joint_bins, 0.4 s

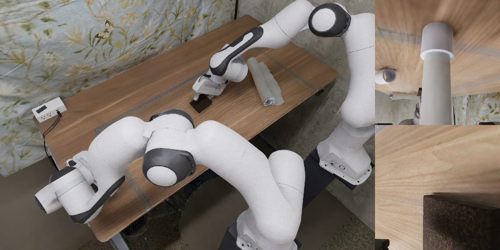R joints -16 48 37 -112 31 157 27, 579 9 44, -1 62 -78, -3 -78 -62, 78. L joints 32 54 18 -85 -64 78 13, 523 533 98, 21 -91 -35, 97 24 -3, 65. Camera -57 622 1035, 45 -37 -81, -63 -78 0

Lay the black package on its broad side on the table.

121 126 128 125 128 125 124 255 128 128 128 127 128 129 129 217
